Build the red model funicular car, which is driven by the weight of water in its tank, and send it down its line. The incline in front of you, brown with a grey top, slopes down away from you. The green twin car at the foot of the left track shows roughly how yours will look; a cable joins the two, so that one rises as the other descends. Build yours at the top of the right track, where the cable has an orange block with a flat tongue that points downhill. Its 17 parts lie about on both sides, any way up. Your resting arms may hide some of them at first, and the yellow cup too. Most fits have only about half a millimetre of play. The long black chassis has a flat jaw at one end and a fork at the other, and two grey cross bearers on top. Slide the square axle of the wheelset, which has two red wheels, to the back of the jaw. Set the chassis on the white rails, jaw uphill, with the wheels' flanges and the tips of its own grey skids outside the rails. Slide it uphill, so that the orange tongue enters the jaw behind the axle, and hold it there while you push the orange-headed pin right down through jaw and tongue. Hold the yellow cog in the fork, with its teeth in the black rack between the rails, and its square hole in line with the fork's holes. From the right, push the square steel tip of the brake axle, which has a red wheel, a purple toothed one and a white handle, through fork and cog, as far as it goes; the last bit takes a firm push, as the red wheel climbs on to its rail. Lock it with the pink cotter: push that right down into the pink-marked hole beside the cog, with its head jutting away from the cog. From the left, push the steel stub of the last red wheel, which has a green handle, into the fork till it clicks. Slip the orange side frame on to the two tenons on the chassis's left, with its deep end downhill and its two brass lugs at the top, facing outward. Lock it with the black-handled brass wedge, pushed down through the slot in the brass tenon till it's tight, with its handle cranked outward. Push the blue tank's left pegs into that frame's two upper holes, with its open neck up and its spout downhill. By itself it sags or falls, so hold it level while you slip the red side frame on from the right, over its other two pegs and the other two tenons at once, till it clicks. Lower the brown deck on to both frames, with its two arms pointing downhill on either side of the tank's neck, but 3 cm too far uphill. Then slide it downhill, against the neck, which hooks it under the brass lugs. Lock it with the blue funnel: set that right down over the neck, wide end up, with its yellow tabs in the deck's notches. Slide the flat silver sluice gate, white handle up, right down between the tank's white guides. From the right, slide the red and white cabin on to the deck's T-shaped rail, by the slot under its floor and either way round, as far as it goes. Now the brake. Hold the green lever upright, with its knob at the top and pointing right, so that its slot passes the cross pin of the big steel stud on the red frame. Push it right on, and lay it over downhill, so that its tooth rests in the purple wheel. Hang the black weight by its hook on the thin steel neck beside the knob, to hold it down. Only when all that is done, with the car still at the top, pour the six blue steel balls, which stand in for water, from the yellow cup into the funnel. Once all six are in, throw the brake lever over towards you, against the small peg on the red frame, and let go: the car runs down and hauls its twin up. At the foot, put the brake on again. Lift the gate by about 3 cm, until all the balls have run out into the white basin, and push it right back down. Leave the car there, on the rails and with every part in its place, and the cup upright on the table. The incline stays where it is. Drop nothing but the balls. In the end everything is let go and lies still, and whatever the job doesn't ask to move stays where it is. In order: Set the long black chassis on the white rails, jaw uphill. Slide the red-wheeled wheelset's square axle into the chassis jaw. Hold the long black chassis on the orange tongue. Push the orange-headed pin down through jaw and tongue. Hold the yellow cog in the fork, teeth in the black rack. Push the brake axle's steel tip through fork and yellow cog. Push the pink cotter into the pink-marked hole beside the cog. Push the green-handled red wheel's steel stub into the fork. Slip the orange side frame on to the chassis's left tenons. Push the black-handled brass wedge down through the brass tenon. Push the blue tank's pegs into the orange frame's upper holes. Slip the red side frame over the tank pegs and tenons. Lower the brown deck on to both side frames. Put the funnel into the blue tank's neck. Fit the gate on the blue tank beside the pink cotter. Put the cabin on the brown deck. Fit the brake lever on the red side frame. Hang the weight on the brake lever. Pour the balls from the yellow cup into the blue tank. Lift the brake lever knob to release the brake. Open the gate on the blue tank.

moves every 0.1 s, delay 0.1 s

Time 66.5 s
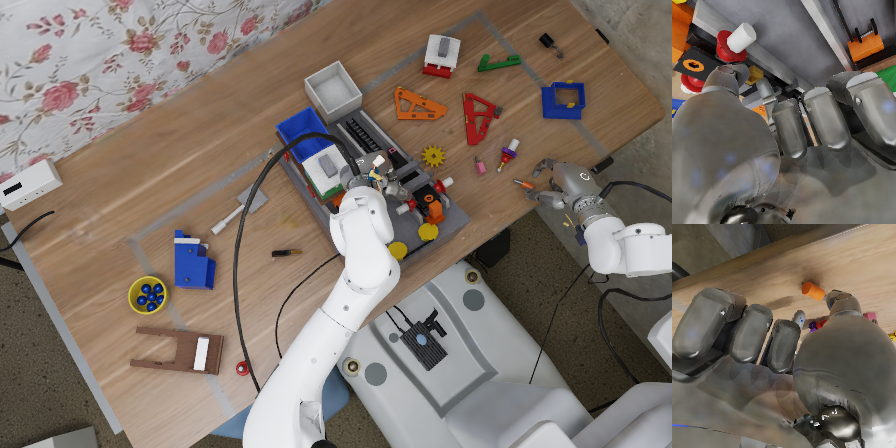C575 R610797351471594516453500412032e697718291 L530758335543588480452541577012e482708227

R501513500e497512486
R499507502e498512484
R501507499
R501507500
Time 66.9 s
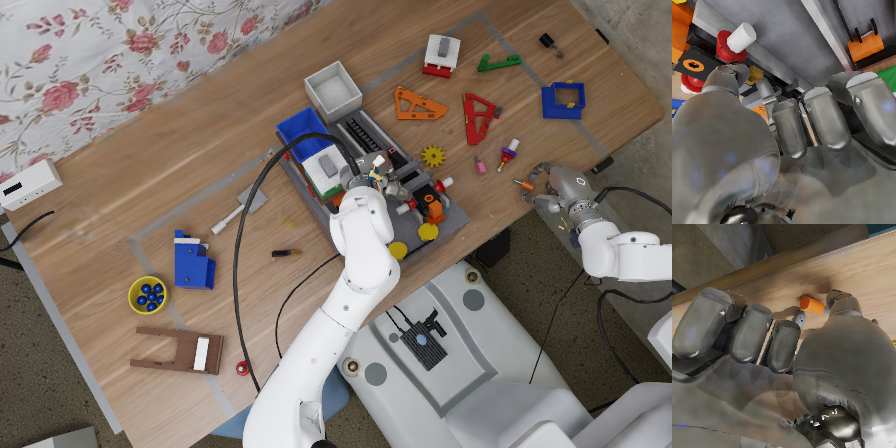C575 R610801352471594516452500412032e696721287 L530758335543588480452541578012e482708227

R500504501500500500491
R499501502500500500491e498507490
R499501503500500499485e498508488
R500502501500500500489
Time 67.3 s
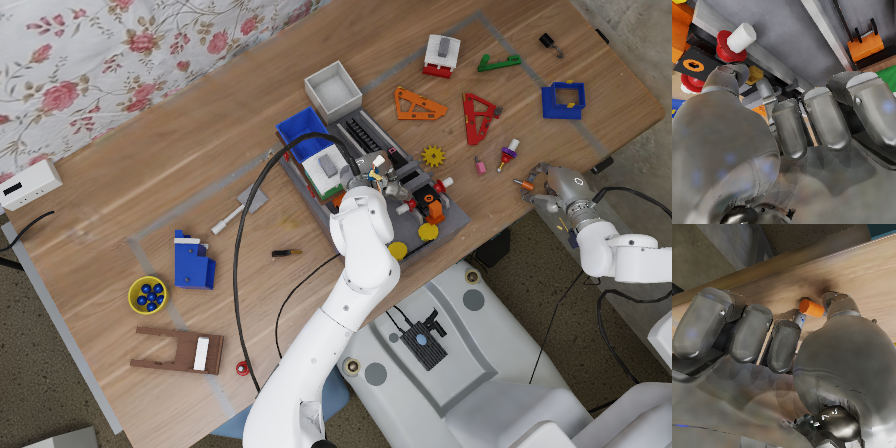C575 R610802352471594516453500412021e695723285 L530758335543588480452541577012e482708227

R500501501500500500485
R501500501500500499489
R502500500500500499492
R500500500500500500492
